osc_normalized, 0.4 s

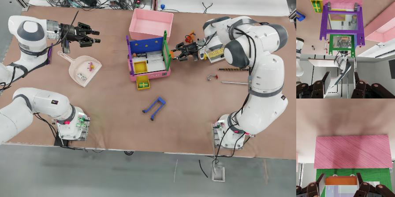R 474 -141 105, -17 92 -35, -98 -19 -1, 58. L 355 301 408, 25 -86 -44, 96 28 -1, 44. Camera -207 10 1090, 32 1 -95, 5 -100 1

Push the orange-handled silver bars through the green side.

[-0.004, 0.019, 0.000, 0.000, 0.000, 0.000, 0.58, 0.000, 0.000, 0.000, 0.000, 0.000, 0.000, -0.06]
